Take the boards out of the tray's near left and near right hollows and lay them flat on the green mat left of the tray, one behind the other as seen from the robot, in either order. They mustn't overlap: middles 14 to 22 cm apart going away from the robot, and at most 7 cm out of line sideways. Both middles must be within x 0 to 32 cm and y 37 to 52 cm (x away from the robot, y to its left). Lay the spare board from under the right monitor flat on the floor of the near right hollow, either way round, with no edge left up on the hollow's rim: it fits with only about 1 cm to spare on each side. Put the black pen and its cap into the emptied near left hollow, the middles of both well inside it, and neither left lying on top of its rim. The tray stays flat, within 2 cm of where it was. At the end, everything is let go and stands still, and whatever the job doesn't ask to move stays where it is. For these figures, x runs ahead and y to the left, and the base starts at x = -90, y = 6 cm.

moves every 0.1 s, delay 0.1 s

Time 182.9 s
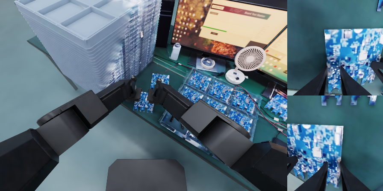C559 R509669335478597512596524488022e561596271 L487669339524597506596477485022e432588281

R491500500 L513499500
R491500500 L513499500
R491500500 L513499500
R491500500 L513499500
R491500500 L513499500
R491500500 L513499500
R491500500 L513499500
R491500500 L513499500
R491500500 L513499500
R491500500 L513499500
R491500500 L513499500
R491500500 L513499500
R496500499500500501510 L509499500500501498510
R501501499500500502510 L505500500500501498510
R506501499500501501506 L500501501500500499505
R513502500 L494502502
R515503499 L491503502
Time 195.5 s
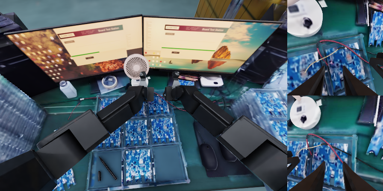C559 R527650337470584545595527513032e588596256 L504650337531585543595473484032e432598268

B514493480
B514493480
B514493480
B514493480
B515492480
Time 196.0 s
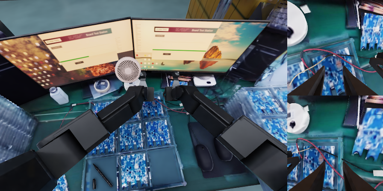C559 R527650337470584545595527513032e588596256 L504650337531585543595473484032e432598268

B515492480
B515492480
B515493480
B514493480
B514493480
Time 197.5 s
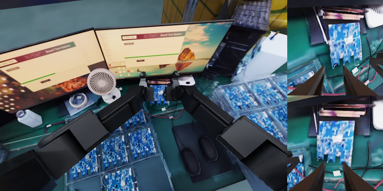C559 R527650337470584545595527513032e587596256 L504650337531585543595473484032e431598267

B508496491
B505498496
hold
hold
hold
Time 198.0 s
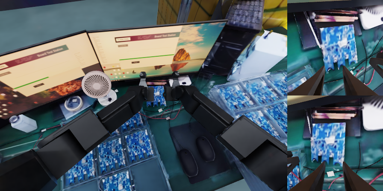C559 R527650337470584545595527513032e588596257 L504650337531585543595473484032e432598268

hold
R499509507498497500500 L499507505498497500500
R498517513497494500500 L498514509496494499500
R504516513497497499500 L499512508497494499500
R501510513498498499500 L503509508498496499500
R495512509498497500500 L503509509499497499500
R496514509498498500500 L502511508498497499500
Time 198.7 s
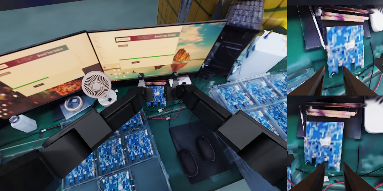C559 R528657340468586539594527518032e587595260 L502657339527586543596474492032e435598268

R497509508 L502508506
R498507506 L502506505
R496506505 L503504505
R495505505 L503504505
R495505505 L504505505
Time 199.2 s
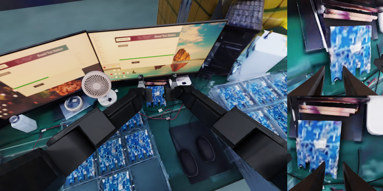C559 R529662342467587538594528518032e584594262 L501661340526587542596474493032e437598269

R496504506 L504505505
R496503505 L504503505
R495500505 L504500504
R495497504 L504497504
R494496504 L505496504
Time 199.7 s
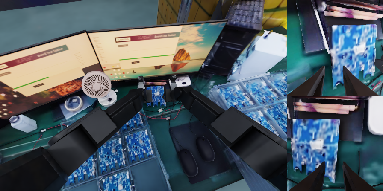C559 R529665342468587538595527518032e583594263 L501664341526587542596474493032e438598269

R494496504 L505496504
R495496504 L503497503
R496497504 L502499501
R498499502
hold
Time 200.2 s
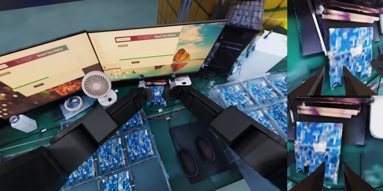C559 R528663343467586538594528518032e583594264 L502663342527587542596473494032e439598270

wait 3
R500502500 L500502500
R500504501 L500503500
R500507501 L499506500
R500507501 L499507500
R501504501 L499505500
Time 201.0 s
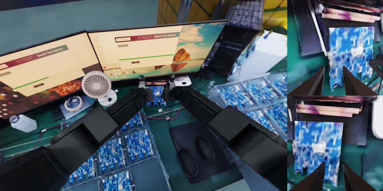C559 R527666343467586538594528519032e582594265 L502665342528586542596473494032e439598270

R501504500 L499505500
R501505501 L500505500
R500505500 L500505500
R501504500 L499504500
hold
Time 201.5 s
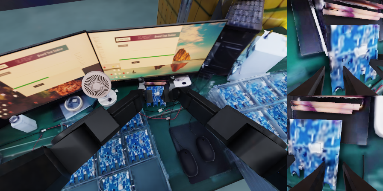C559 R527668343467586538594528519032e581594265 L502667342527587542596473494032e440598270

R501501500 L499500501
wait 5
R497500499500499500500 L502500500
R493500499 L505499501
R491500499 L508499501
R489500499 L509499501
R492499499 L507500500
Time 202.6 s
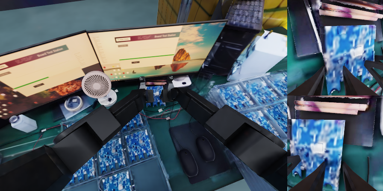C559 R524668343466586538594529519032e580594266 L504666342527587542596473494032e442598271

R494499499 L507500499
R493499499 L509499499
R491499499 L510499499
R490498498 L511498499
R489498498 L512497499
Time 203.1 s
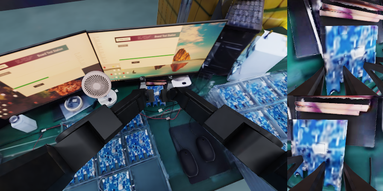C559 R524668344467586538594528518032e579595266 L504667343526587542596473496032e443598271

R489498498 L513496498
R489498497500497501500 L513496498
R488497497500497502500 L513496498501502497500
R488497497501497503500 L514495498501502496500
R489496497501497503500 L513495497500503497500
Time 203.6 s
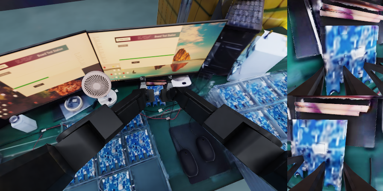C559 R524668344467586538594528518032e579595266 L504667343526587542596473496032e443598272

R490496496 L514494497500503497500
R490494497 L513492498501502498500
R489492497 L513491498501502498500
R489490498 L513488498502502498500
R490488499 L513486499502503497500
